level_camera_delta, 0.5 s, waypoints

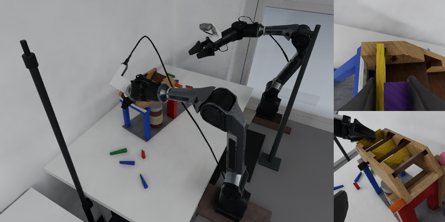R 128 457 966, -87 34 -36, -27 28 92, 88. L -145 541 787, -27 56 78, 48 -62 62, 27. Camera 775, 0 63 78, 100 0 0

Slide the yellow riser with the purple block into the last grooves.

R500500500500500500501 L506509506499501499473
